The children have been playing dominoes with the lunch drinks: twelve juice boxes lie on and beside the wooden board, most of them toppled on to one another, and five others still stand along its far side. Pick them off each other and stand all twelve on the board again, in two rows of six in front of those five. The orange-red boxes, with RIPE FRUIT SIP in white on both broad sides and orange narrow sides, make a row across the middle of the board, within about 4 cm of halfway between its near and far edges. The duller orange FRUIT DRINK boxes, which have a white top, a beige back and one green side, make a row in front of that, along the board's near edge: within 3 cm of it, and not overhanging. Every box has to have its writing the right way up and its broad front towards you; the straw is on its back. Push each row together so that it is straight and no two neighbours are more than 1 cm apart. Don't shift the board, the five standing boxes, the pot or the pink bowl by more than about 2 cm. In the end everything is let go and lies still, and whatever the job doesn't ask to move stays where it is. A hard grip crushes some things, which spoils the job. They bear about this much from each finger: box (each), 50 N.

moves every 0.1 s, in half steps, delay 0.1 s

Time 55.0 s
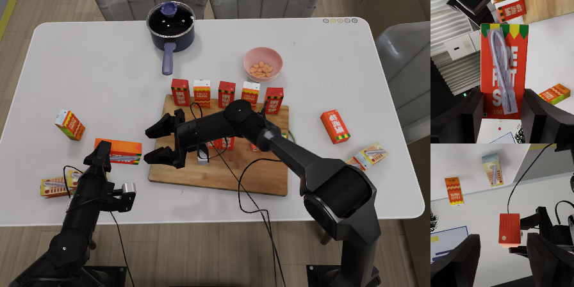C565 R456663325408535485508480402054 L434659320502526596461589476041

R501500493 L497496503
hold
hold
hold
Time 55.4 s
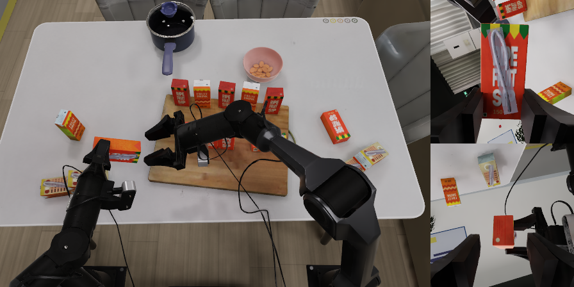C565 R456663324408534484509479403054 L434658320501526597461589476041

hold
R484506495502496501500
R466512491502492501500
R447518486503488503500
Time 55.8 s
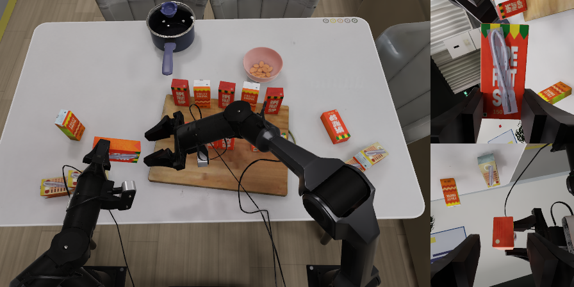C565 R455664323408534483510479403054 L433658320500526597461589476041

R433514481506486505500
R446506484507488503494
R462498490507492503494
R483490496505496504489
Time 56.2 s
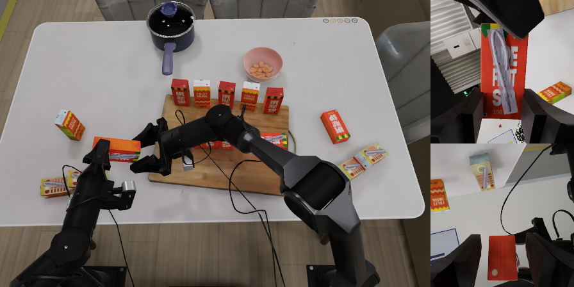C565 R446669320409534477517480404050 L433658320500526597461589476041

R493488499505498504489
R497486500506500502489
R497484500505500504489
R497484500503500503489
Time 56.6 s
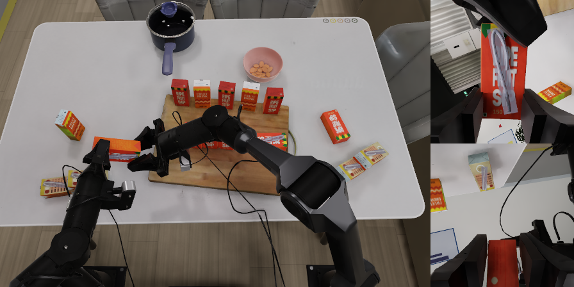C565 R445670320409534476518480404034 L433658320500526597461589476041

R497484500503500503489
R498484499503500503489 L500500500499500502532
R498486499503500503489 L500500500499500502532
R501482506510498503494 L500504500499500502519
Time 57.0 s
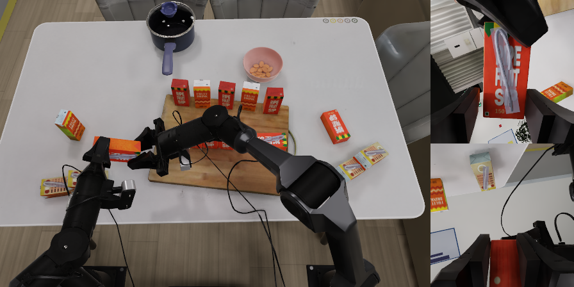C565 R444670321409534477518481403028 L433657321500525597461589477061

R504478514516496505494 L501508498
R514476540546492507494 L501508496
R523480560573486508505 L502508494498502499500
R529490578597482507500 L503504474504510495500
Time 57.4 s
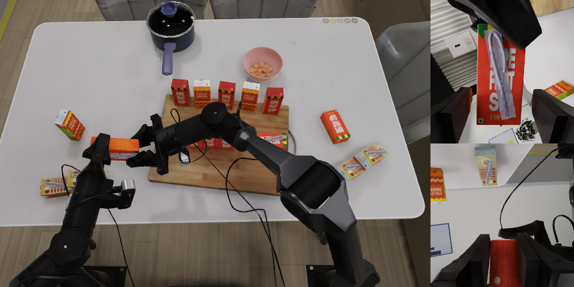C565 R444666322409535477523496403028 L433657321500525597461589477071

R530500586611480506500 L505502455510516490500
R528504582617476502500 L482520468495500493500
R525506577618474501500 L464534491478482498500
R522510575621472497500 L435566514448458504500
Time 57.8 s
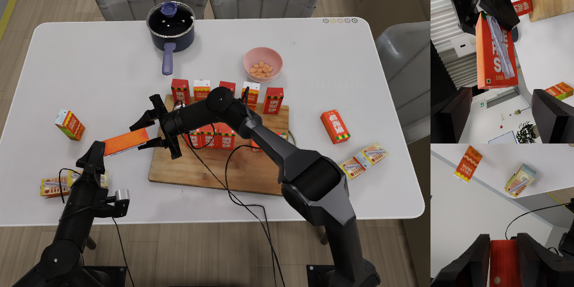C565 R448666332411543485537551422029 L431657316502523597464591479071

R521510576622472496500 L416586527428442506500
R518510576620470495500 L424614521410442497500
R518508576620468492500 L441630509402446487500
R516506572618466491500 L473638499402456469500
